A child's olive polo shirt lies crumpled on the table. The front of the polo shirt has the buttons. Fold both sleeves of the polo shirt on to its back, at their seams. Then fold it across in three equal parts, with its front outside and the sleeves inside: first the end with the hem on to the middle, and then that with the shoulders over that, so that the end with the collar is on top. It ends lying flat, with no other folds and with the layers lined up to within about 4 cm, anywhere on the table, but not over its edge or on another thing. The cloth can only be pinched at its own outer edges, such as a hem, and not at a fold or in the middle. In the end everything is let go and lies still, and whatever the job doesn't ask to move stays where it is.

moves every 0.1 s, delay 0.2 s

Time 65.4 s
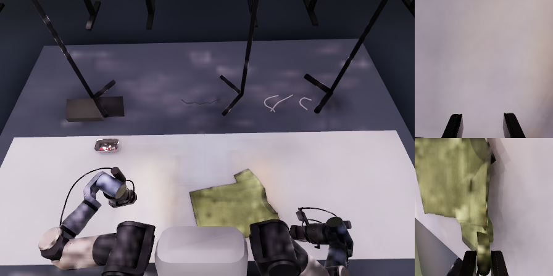C558 R589822313430570515571570500012e598745261 L399802345499600500598501521039e374728286

hold
R500500499499500500528
R500500499499500500528
R500500500500500500520
hold
hold
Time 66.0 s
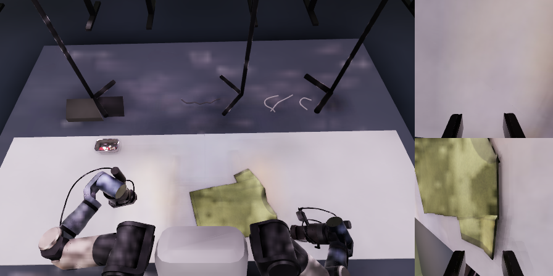C558 R589822313431571514571570499037e598745261 L399802345499600500598501521039e374728286

hold
hold
hold
hold
R501488495
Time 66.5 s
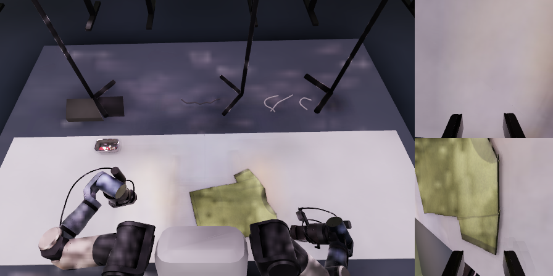C558 R589822313431571514571570499037e598744260 L399802345499600500598501521039e374728286

R503476491
R500483492492513495500
R495494495485526491500
R490499492484530490500
R489499492484530489500
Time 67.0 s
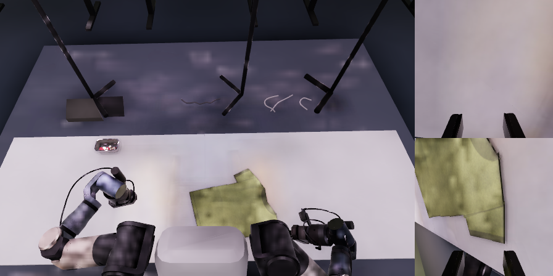C558 R588817310439577519573564477037e597740251 L399802345499600500598501521039e374728286

R486499491484529489500
R484499491484529490500
R482500491484529490500e478501482
R481500491484529490500e476510488
R479500492484529490500
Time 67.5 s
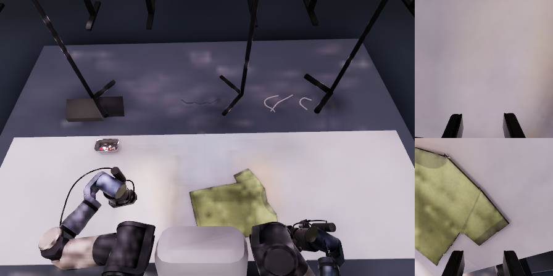C558 R582817306468593519554534423037e588736237 L399802345499600500598501521039e374728286

R480500492484529490500
R480500494486528491500
R481500495487526491500
R486499498490518494500
R490499500494511497500
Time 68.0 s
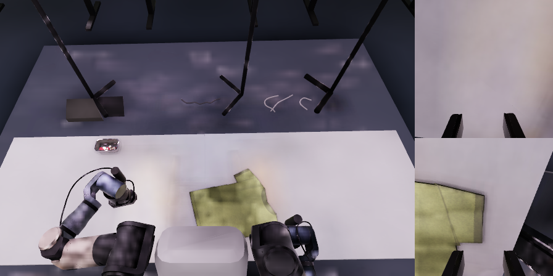C558 R572817300493600500506500400037e578744236 L399802345499600500598501521039e374728286

R496500500498506498500
R498500501e507498502
Re509496501
hold
hold
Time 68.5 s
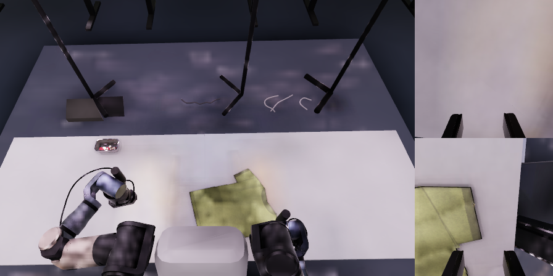C558 R570817300496600496496496400037e576749239 L399802345499600500598501521039e374728286

hold
R500512505502492500500
R500525510505484500500
R500531506503489500500
R500532502500496500500
R500519501
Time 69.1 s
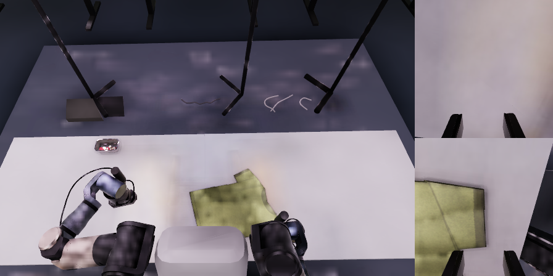C558 R570825303496600500511500401037e577749240 L399802345499600500598501521039e374728286

R500505501
hold
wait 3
R501502499
R501503499
R500503500
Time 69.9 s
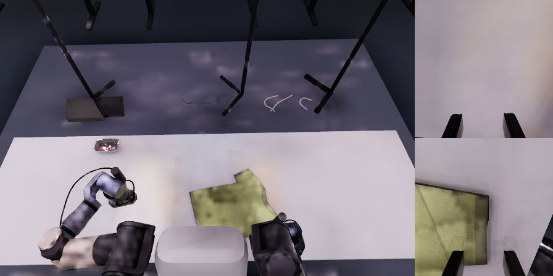C558 R570830303496600499512500401037e577750242 L399802345499600500598501521039e374728286

R500502500
R499502500
R499503500
R499503500
R500502501
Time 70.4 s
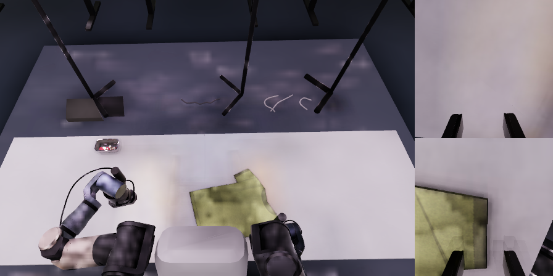C558 R570831303496600499512500401037e577750242 L399802345499600500598501521039e374728286

R500502501
R500503500
R499503500
R499503500
R499502500
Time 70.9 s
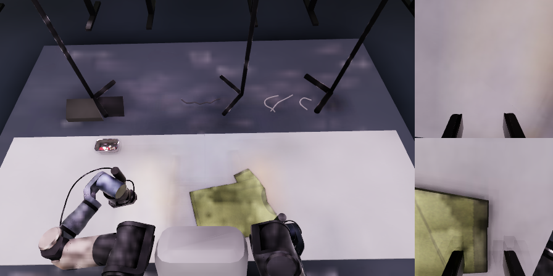C558 R570832303496600499512500401037e577751242 L399802345499600500598501521039e374728286

R500502500
R500503500
R500503500
R500500500
hold
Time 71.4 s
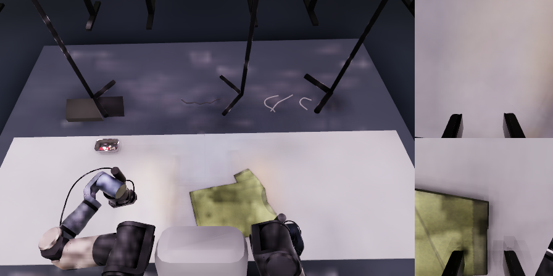C558 R570833303496600499512500401037e576751242 L399802345499600500598501521039e374728286

hold
R500498500
R500497499
R500498499
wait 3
R501500500500500500462
R501500500500500500462
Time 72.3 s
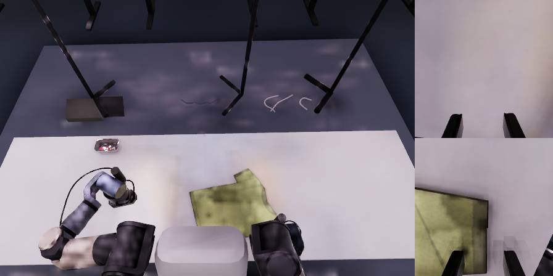C558 R570832303496600499512500401037e576751242 L399802345499600500598501521039e374728286

R500500500500500500477
R500500500500500500489
R500500500500500500489
R500500500500500500489
hold
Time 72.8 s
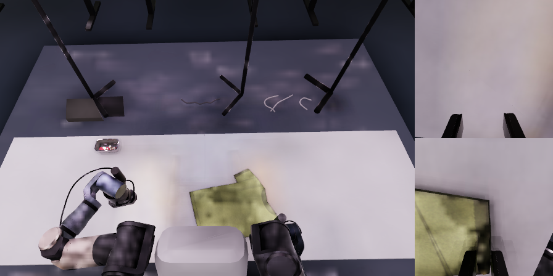C558 R570832303496600499512500401012e576751242 L399802345499600500598501521039e374728286

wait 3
R499488503501499496490
R498475507502497491490
R494468515499493490490
R492465521496491489490
R491470534491489489490
R488477538485488491490
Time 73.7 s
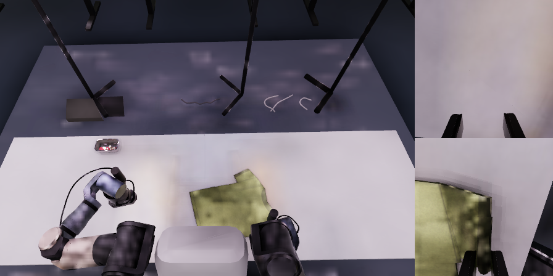C558 R569820307511599497519494402012e581752254 L399802345499600500598501521039e374728286

R491495540480488493490
R502510534472489490490e527471636
R504516532478492492490e492487593
R499517525486495496490
R497511509493498499490
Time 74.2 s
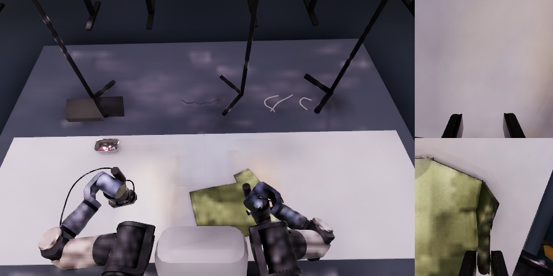C558 R564820323526590465532458415012e595750298 L399802345499600500598501521039e374728286

R498503503
hold
hold
R500500500500499500528
R500500500500499500528
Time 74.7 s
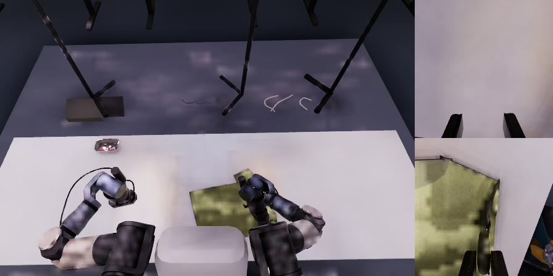C558 R563823325527587460533452419012e591750308 L399802345499600500598501521039e374728286

R500500500500500500520
hold
hold
hold
hold
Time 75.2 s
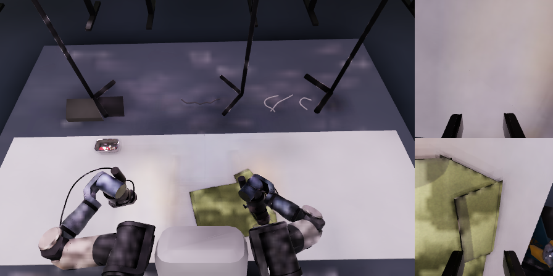C558 R563823325527587460534452419037e591750308 L399802345499600500598501521039e374728286

hold
hold
R497488507
R494476514
R488475534506499503500e503478529
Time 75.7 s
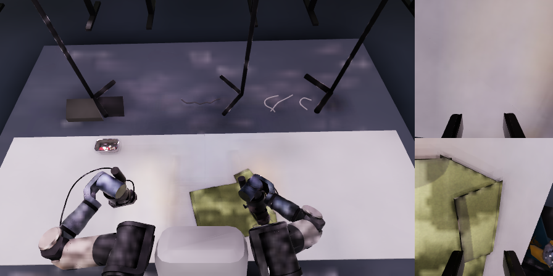C558 R563821326527587459533452419037e591749310 L399802345499600500598501521039e374728286

R484481550511500506500e499481528
R482487558513501507500
R483491559513501507500
R481495559513500507500
R481498559513500507500e487490522
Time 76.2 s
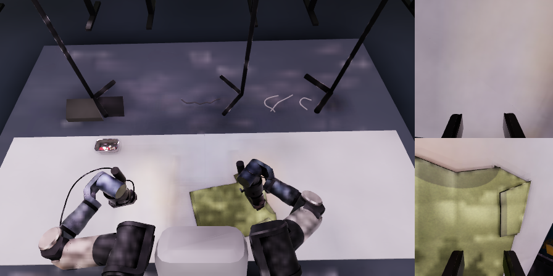C558 R554812350517595475537470412037e589742322 L399802345499600500598501521039e374728286

R480503559513501508500e485492520
R482506558513501507500
R482509556512501507500
R482509555511501507500
R487507542509501505500
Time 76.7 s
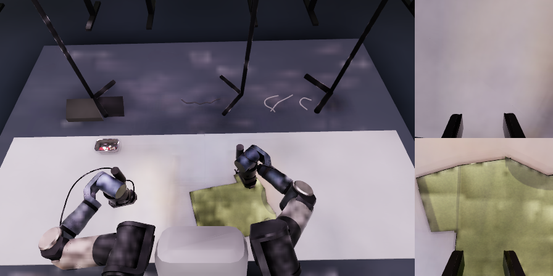C558 R544814381503600499538497408037e581739330 L399802345499600500598501521039e374728286

R490505529507500504500
R495504514503500502500
R498501504
hold
hold
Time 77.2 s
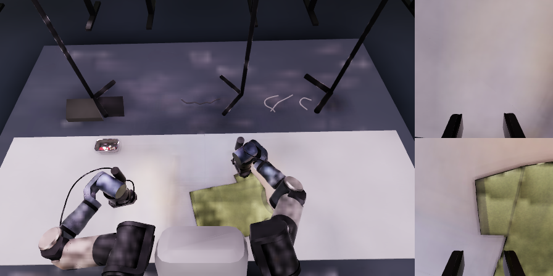C558 R540816394497600508537509407037e573740334 L399802345499600500598501521039e374728286

hold
R504513504502498495500
R508524508504495490500
R506530506502495491500
R505530506502497494500
R503524502501499497500
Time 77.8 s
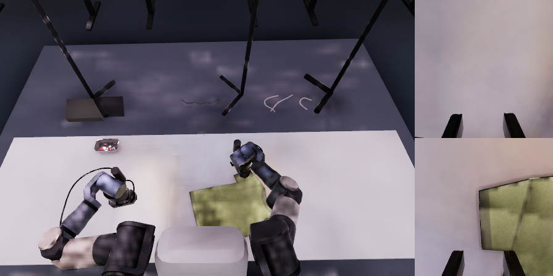C558 R542824397506599512542509410037e569741335 L399802345499600500598501521039e374728286

R501518499
R500509500
R499502499
hold
hold
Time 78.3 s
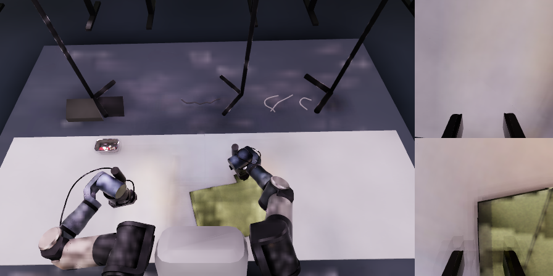C558 R542832398508599513543509410037e563743336 L399802345499600500598501521039e374728286

hold
hold
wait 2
R501501500500500500462
R501501500500500500462
R500500500500500500477
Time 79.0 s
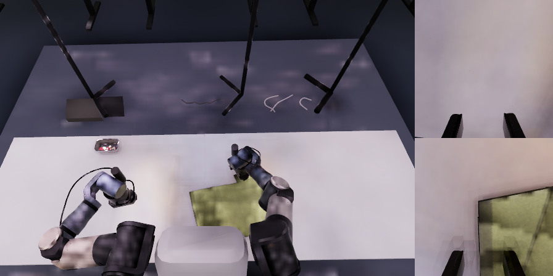C558 R542832398509599513543509410023e563743336 L399802345499600500598501521039e374728286

R500500500500500500489
R500500500500500500489
R500500500500500500489
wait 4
R501484496502502494490
R503468492505504489490
R504462481510507491490
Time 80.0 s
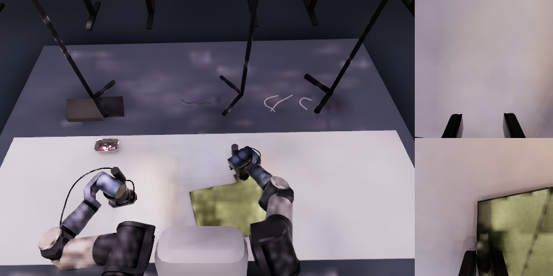C558 R543829397513598514541508409012e566744334 L399802345499600500598501521039e374728286

R508463469513512493490
R511482459518512500490
R510499456524511506490
R510519460518509507490e529521447
R505529472512505508490e514521454
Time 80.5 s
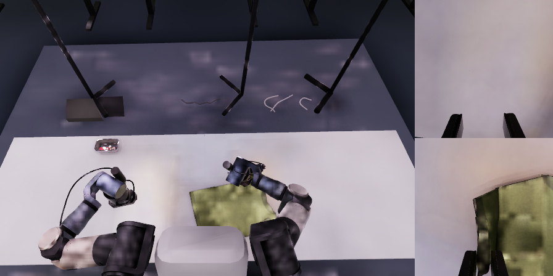C558 R548816382523589540522535409012e582745324 L399802345499600500598501521039e374728286

R502518486506503505490
R501506494
hold
hold
hold
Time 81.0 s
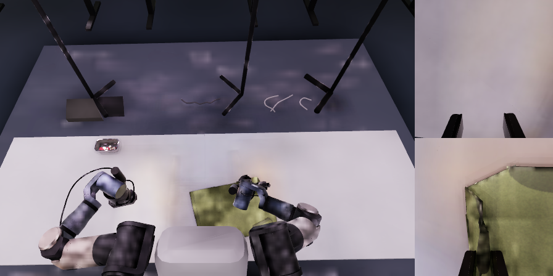C558 R549823375519586548516545412012e589751310 L399802345499600500598501521039e374728286

R499499500500501501528
R499499500500501501528
R499500500500500500520
hold
hold
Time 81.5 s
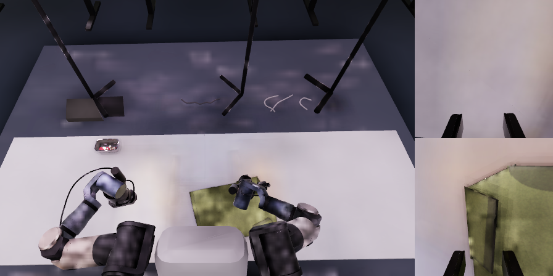C558 R549823375519586548515546412037e589751310 L399802345499600500598501521039e374728286

hold
hold
hold
hold
R496488494
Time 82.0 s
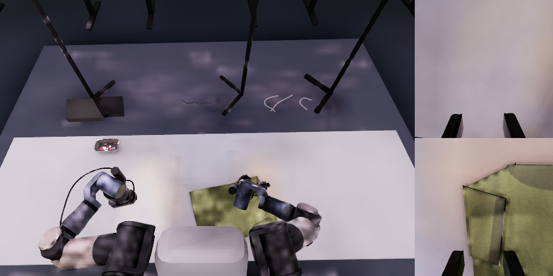C558 R549823375519586548515546412037e589751310 L399802345499600500598501521039e374728286

R492476488
R479478483497491500500
R469485480494482498500
R462489478492474496500
R460491477491469496500
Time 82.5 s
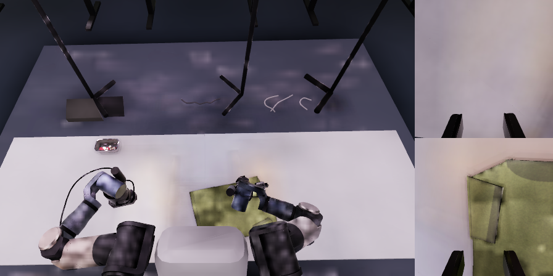C558 R541815368515587546528541413037e589750312 L399802345499600500598501521039e374728286

R456493475490468496500e487502513
R454493474490468495500e480505515
R450496473490468496500
R451497474490468495500
R452500473490469495500
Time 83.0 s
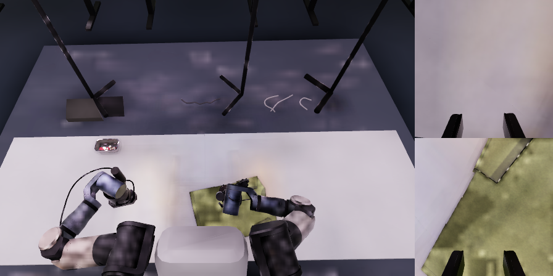C558 R519812354500594534576522439037e581750319 L399802345499600500598501521039e374728286

R452502474490469495500
R453505474490468495500
R453505474490468495500
R455506474490470495500
R457506476491471496500
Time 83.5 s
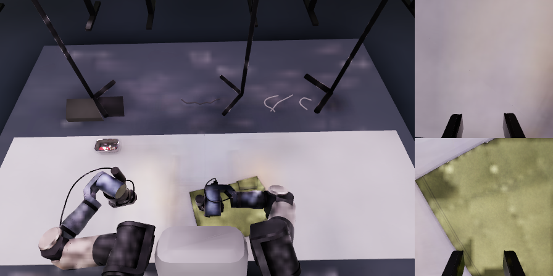C558 R495814340496599513599505491037e562750329 L399802345499600500598501521039e374728286

R468505482493479497500
R477503488495486498500
R489502494498493499500e486493506
R496500498e496494505
hold
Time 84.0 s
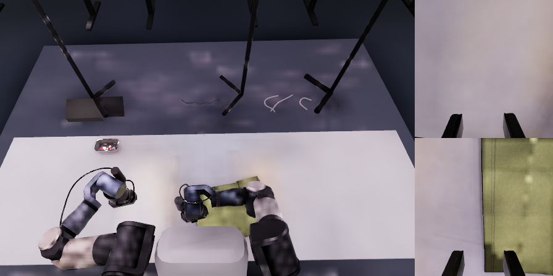C558 R480816331499600501597501525037e546749333 L399802345499600500598501521039e374728286

hold
hold
R502513501
R505527502499500500500
R507534500
R505533500499499499500
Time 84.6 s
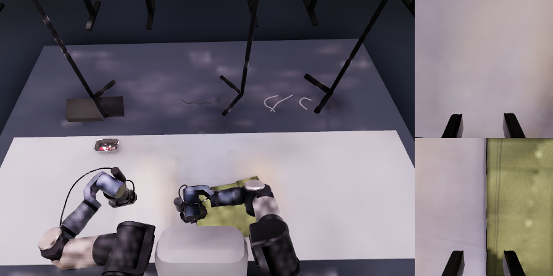C558 R481821332499600501597501525037e545749333 L399802345499600500598501521039e374728286

R502525499
R500518499
R499509499
R500503498
hold
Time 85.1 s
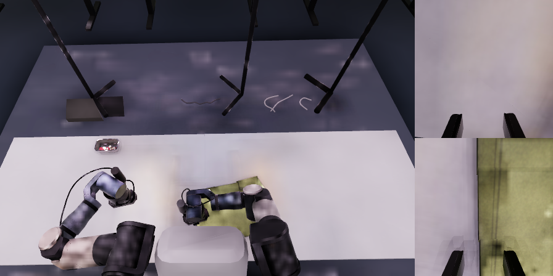C558 R482832332500600500597500526037e544752330 L399802345499600500598501521039e374728286

hold
R499500500500500500462
R499500500500500500462
R500500500500500500477
R500500500500500500489
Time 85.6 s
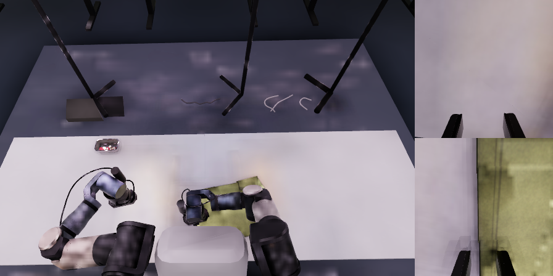C558 R482832332500600500597500526012e544752330 L399802345499600500598501521039e374728286

R500500500500500500489
R500500500500500500489
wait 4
R504485501501500501490
R509470502502501501490
R513457504503501501490
R514452504504501501490
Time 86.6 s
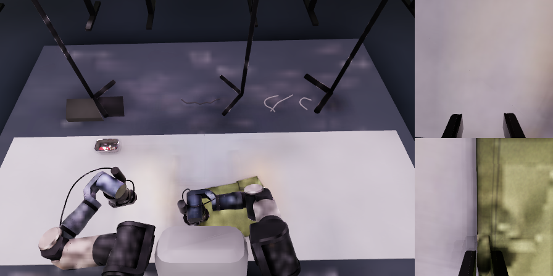C558 R484827332499600501597500525012e548750331 L399802345499600500598501521039e374728286

R522454506503502502490
R530459506502502504490
R538465508502503504490
R542469507501503505490
R546480508500503507490
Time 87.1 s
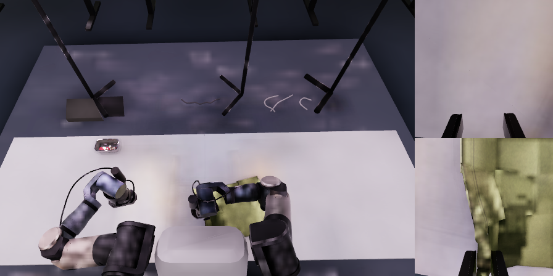C558 R497804335494600506597504523012e566742334 L399802345499600500598501521039e374728286

R549489508499502509490e568474476
R551501507498503510490
R551508508498503512490
R550518506497503513490
R548526507496503513490
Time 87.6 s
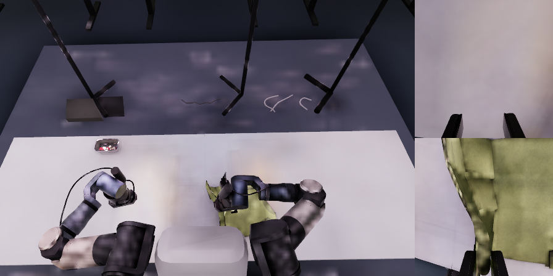C558 R521800339476597505595523520012e595730324 L399802345499600500598501521039e374728286

R543534506496503512490
R539538506496504512490
R530536502496503509490e504511483
R522533502497503506490e499518488
R508517501498503504490
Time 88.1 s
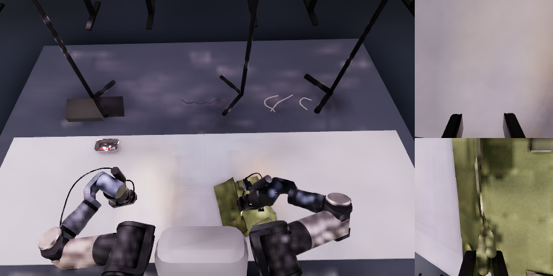C558 R542817343455589500588544515012e609722309 L399802345499600500598501521039e374728286

R503505500
hold
hold
hold
hold
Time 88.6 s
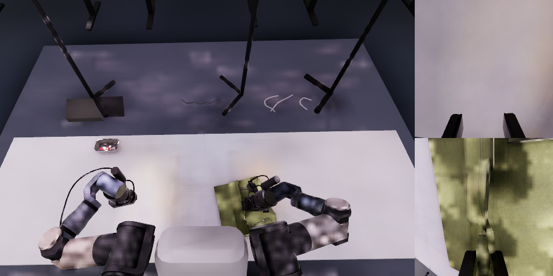C558 R543821343452588499587548513012e609726307 L399802345499600500598501521039e374728286

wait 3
R500501500500500500527
R500500500500500500528
R500500500500499500520
hold
hold
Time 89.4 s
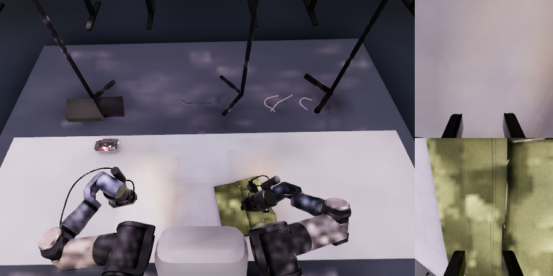C558 R544821343452588499587547513037e609726307 L399802345499600500598501521039e374728286

hold
hold
hold
hold
R508487501
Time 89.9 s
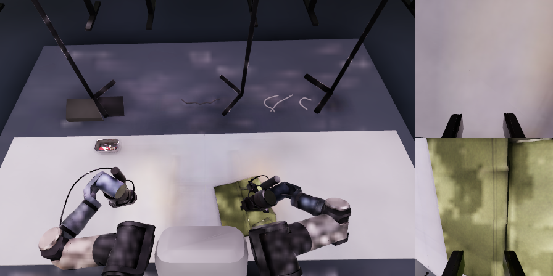C558 R543821343452588499587548513037e609724307 L399802345499600500598501521039e374728286

R517475502
R533482506503493489500
R544494506504485478500
R550500509505481474500
R554503511506481473500
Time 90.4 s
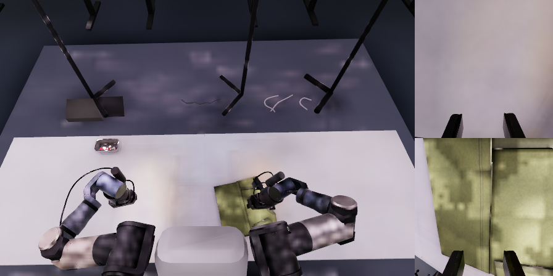C558 R554815344462593497591537520037e611718307 L399802345499600500598501521039e374728286

R542504508504485479500
R529502506503489486500e499504500
R514501503502495493500e500504498
R503501500
hold
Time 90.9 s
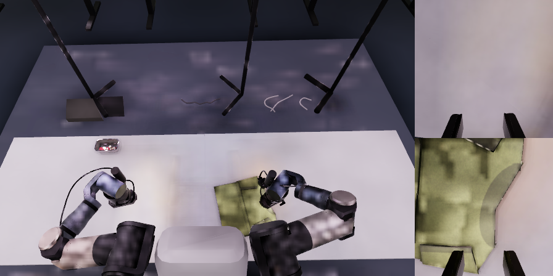C558 R576816349500600500588500547037e611716310 L399802345499600500598501521039e374728286

hold
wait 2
R504513501
R507525501500499501500
R507531499
R506532500
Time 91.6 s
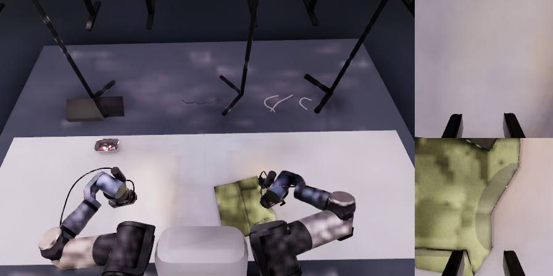C558 R576820349499600501588500547037e610718310 L399802345499600500598501521039e374728286

R503525500
R502518500
R501509501
R500503499
hold
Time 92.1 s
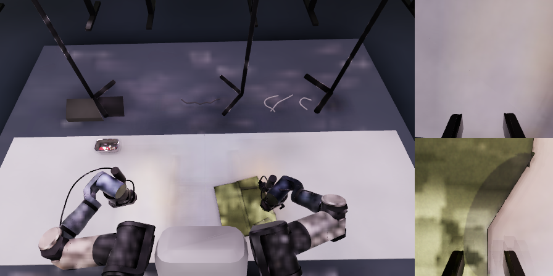C558 R578832349499600500588501547037e607726310 L399802345499600500598501521039e374728286

hold
hold
R500500500500500500462
R500500500500500500462
R500500500500500500477
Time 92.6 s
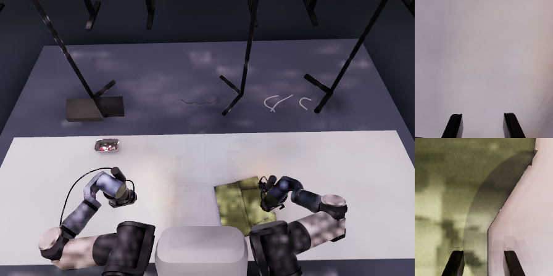C558 R578832349499600500588501547023e607726310 L399802345499600500598501521039e374728286

R500500500500500500489
R500500500500500500489
R500500500500500500489
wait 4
R496487499497501499490
R491473498493503497490
R486460501491504497490
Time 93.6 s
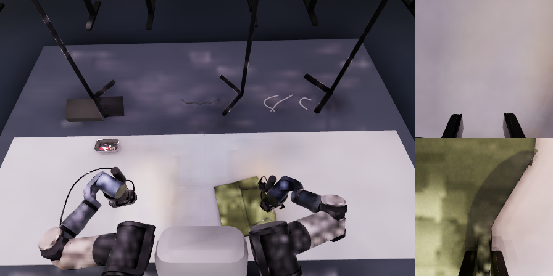C558 R577831348500600498588501547012e607725311 L399802345499600500598501521039e374728286

R484455501490504497490
R478456501492505495490
R472459499494507494490
R465464497495508495490
R463468496496508494490
